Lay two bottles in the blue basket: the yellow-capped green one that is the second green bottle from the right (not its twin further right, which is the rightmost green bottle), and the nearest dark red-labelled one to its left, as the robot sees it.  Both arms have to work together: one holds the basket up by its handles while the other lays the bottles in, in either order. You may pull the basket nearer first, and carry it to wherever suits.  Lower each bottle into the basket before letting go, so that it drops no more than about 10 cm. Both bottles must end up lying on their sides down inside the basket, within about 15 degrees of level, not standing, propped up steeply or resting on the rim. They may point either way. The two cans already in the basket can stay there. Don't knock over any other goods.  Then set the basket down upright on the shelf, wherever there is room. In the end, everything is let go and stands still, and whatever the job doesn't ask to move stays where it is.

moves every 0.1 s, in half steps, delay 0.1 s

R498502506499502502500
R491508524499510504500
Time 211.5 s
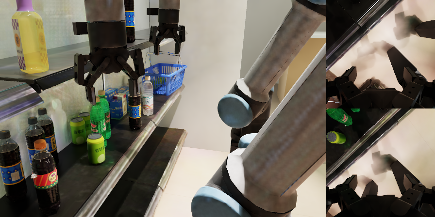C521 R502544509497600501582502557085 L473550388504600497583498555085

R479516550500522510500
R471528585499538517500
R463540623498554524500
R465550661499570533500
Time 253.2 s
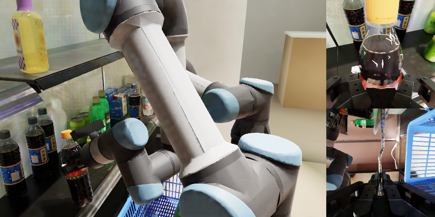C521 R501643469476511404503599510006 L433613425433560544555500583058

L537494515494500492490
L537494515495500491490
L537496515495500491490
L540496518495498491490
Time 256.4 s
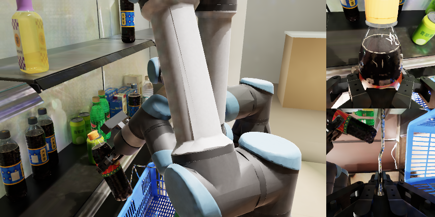C521 R501643469476511404503599510006 L454617433442576530539493592058

L505504504501492498490
L503502503
hold
hold
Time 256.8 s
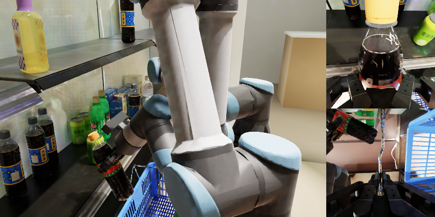C521 R501643469476511404503599510006 L455618433442576529536492593058

hold
hold
hold
L507508504504488495490
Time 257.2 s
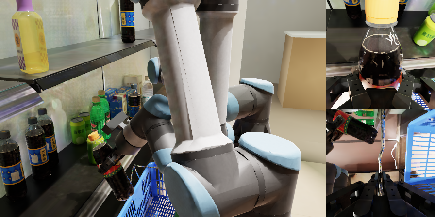C521 R501643469476511404503599510006 L455618433442576528535492593058

L513518506506474492490
L513522506508470491490
L518528507509462489490
L518534507510456488490
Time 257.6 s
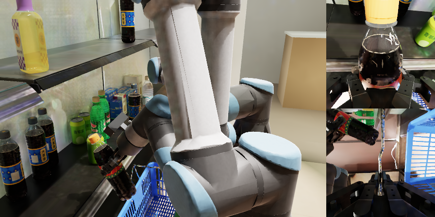C521 R501643469476511404503599510006 L456620434442577525528490596058

L516530508509462489490
L516534508510458488490
L519536508510456488490
L516532508510460488490
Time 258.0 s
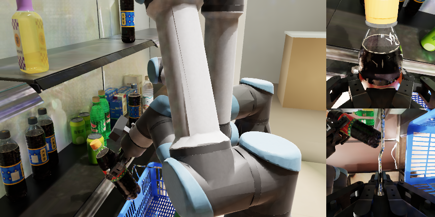C521 R501643469476511404503599510006 L458623435442579519510485598058

L519534508510456488490
L519536508511454486490
L516532508509460489490
L518534510510456488490
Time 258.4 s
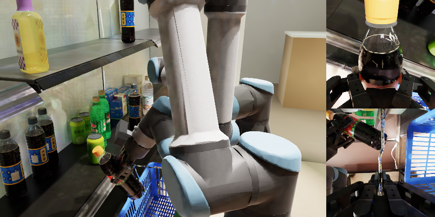C521 R501643469476511404503599510006 L461627435444582512492480598058

L518536510510454488490
L516532508509460489490
L519534508510456488490
L519536508511454486490
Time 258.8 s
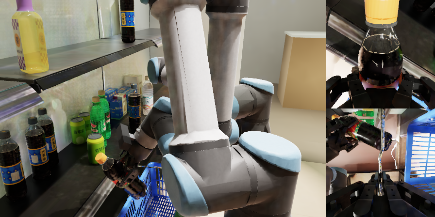C521 R501643469476511404503599510006 L463631436446584505473477594058

L518532507510460488490
L519536508510456488490
L521538509511454486490
L519534508510460488490
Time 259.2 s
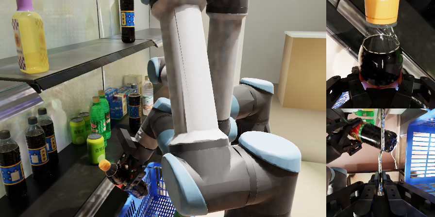C521 R501643469476511404503599510006 L465635437450587500456475586058

L521536509510458488490
L521538509511454486490
L519534508509460489490
L521536509510456488490
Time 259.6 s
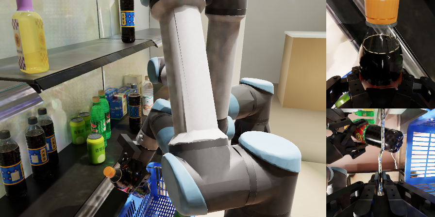C521 R501643469476511404503599510006 L467639438455589495440474575058

L521538509510454485490
L519534508509460486490
L518536510510458488490
L519538511511458486490
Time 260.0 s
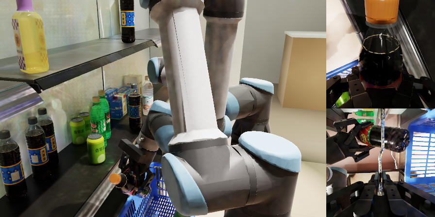C521 R501643469476511404503599510006 L470644440462592491425475561058

L518534510510462488490
L518536513513466487490
L518538515514468486490
L519540518516470487490
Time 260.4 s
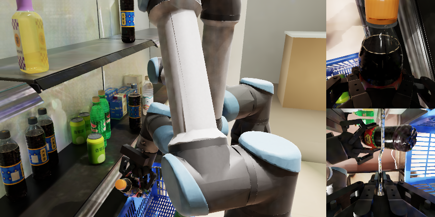C521 R501643469476511404503599510006 L472647441467594490416476549058

L513532516515478489490
L513532519515482489490
L513532521516484490490
L515534526519486490490
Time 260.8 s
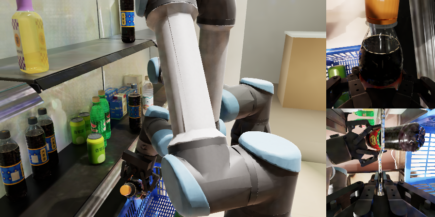C521 R501643469476511404503599510006 L474651443473596493410478538058

L515536526519486490490
L515536528520490491490
L514536530522492489490
L514536530522494489490
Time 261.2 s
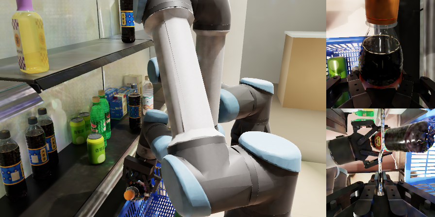C521 R501643469476511404503599510006 L477656446477597500407479531058

L514536533522494489490
L513532529520496491490
L513532529520498491490
L511532530522500492490
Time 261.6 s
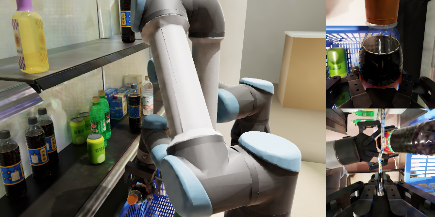C521 R501643469476511404503599510006 L478659450481598507406480528058

L513534531522500492490
L513534534524502494490
L513536534524502494490
L511530527521502494490
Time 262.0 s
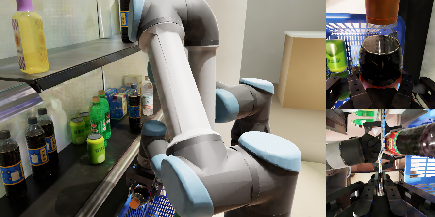C521 R501643469476511404503599510006 L480663453484598515406480527058

L511528527521502494490
L511528530521504494490
L513530531522504495490
L513532534524504494490
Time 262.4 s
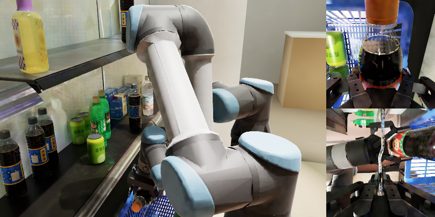C521 R501643469476511404503599510006 L482667457487596524405480526058

L513534534524504494490
L511530530521504494490
L510532529521504494490
L510532529519504495490
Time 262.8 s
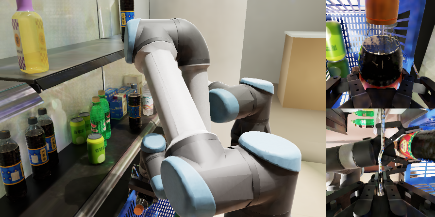C521 R501643469476511404503599510006 L484671462490594533405480526058

L510534529519504495490
L511536530519504495490
L511536530519504495490
L510536529519504495490
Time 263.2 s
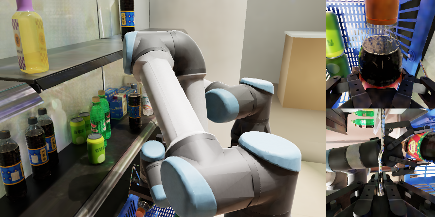C521 R501643469476511404503599510006 L485674465492591540405480526058

L510538526517504496490
L506540524513502497490
L505542522510502498490
L503544521507502498490
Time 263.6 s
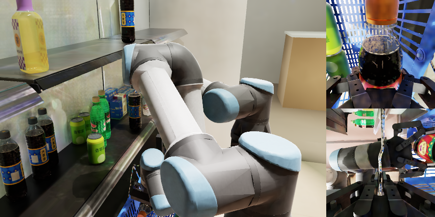C521 R501643469476511404503599510006 L487679468494588546406480526058

L506544521507502498490
L506546521507502498490
L508546522507502498490
L506538518
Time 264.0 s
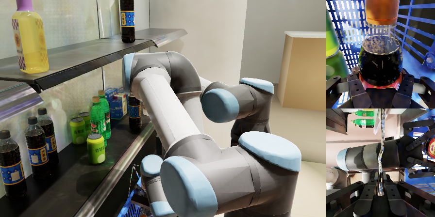C521 R501643469476511404503599510006 L487684471495587548406480526058

L506538518
L506540518
L506542518
L505544519
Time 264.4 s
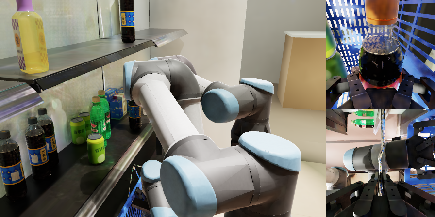C521 R501643469476511404503599510006 L488689473496587550406480526058

L505546519
L503546518
L504548517
L504548517
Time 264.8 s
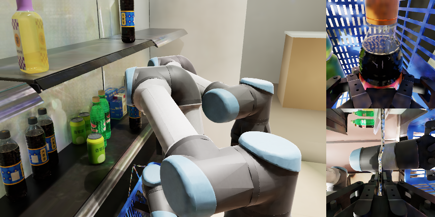C521 R501643469476511404503599510006 L488694475496587550406480526058

L504538514
L504532508
L502526504
L502518501501500498518
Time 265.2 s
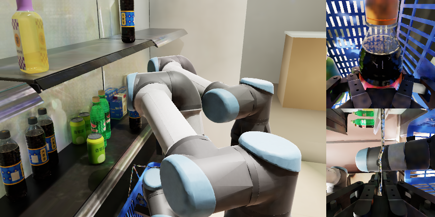C521 R501643469476511404503599510006 L488699477496586550406480526058

L501514498501500498518
L501510498501500498518
L501506498501500498518
L502462473496498502514
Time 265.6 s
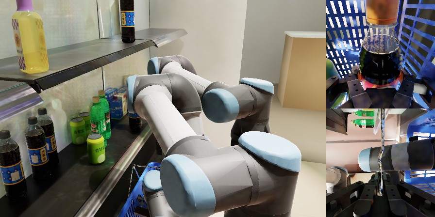C521 R501643469476511404503599510006 L489700477496586550405480526069

L502420447490498502500
L503378424486496504500
L504350410483496504500
L503378427486498504500
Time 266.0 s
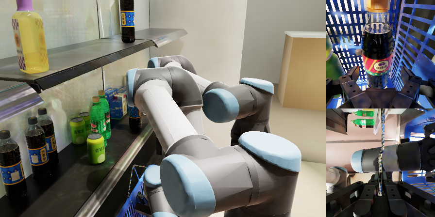C521 R501643469476511404503599510006 L489691471495588547405481526076

L505372421486498504500
L505366419485498506500
L505394434487498503500
L503424453490498502500
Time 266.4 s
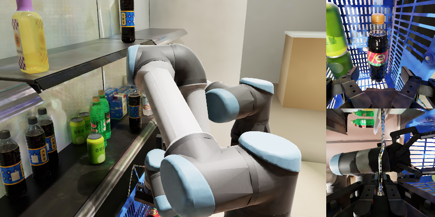C521 R501643469476511404503599510006 L490675462492591541405480526076

L503456471
L502478486
L501488493
L500494497
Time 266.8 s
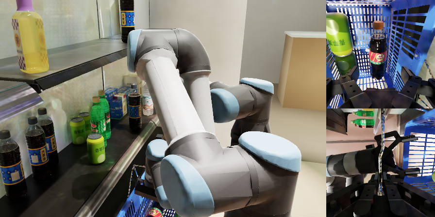C521 R501643469476511404503599510006 L490670458492592539405481526076

hold
hold
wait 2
L482476500498512512509
L463452503496524523509
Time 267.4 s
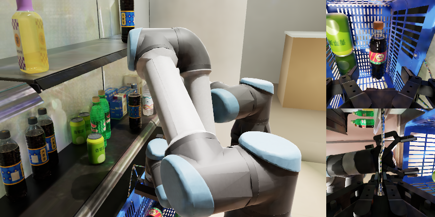C521 R501643469476511404503599510006 L490669458492592538405480526076

L444430505493536533509
L431416508491542542509
L424408507490546544500
L421404507490548546500
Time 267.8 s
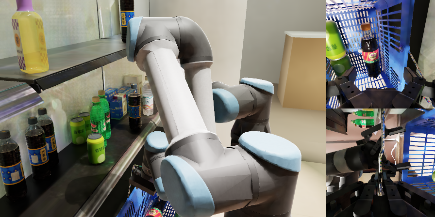C521 R501643470476511404503599510006 L483661459484591538414468540085

L420402509490548546500
L420400509489548548500
L420400509489548548500
L418400508489548548500
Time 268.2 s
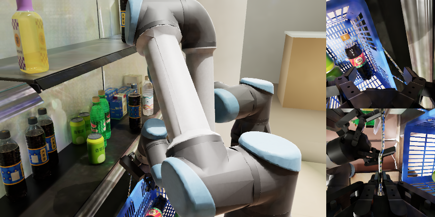C521 R501643470476511404503599510006 L474649461474589538432455558085

L418400508489548548500
L418402508489548548500
L419400510489548548500
L419400510489548548500
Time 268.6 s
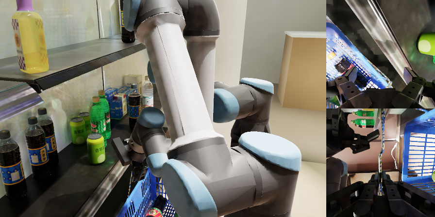C521 R501643470476511404503599510006 L466639462466585540452448570085

L419400510489548548500
L419400510489548548500
L419402513489550548500
L420402515489550548500
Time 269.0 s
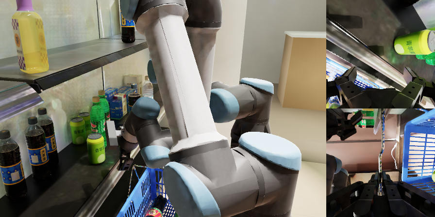C521 R501643470476511404503599510006 L456627463459580544478444580085

L425410521489550548500
L430416528490548546500
L442432532491544542500
L452446536492538538500
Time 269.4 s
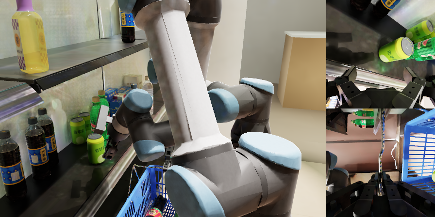C521 R501643470476511404503599510006 L447615466453573550510447585085

L461458538495534535500
L472468531495528527500
L476478535497526526500
L481484536495524525500
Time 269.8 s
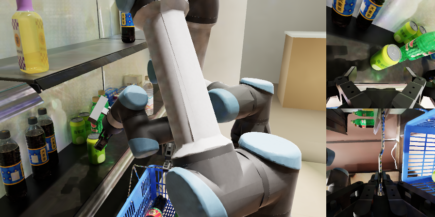C521 R501643470476511404503599510006 L443610470451567555528452583085

L482488540494526526500
L484492538495522522500
L487496541495524522500
L490498544495524522500
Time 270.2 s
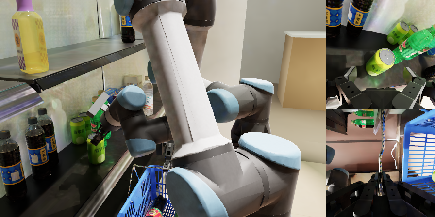C521 R501643470476511404503599510006 L441608474450564558539457581085

L490502546495524525500
L492502548495524525500
L493504549495524525500
L493504552495524525500
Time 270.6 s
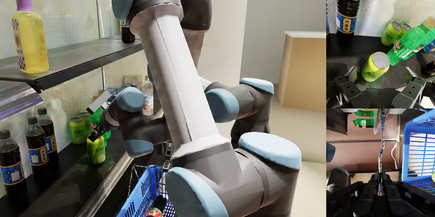C521 R501643470476511404503599510006 L440608479450561562551463577085

L493504552495526525500
L495504550495524522500
L495504550495526522500
L495504550494526523500
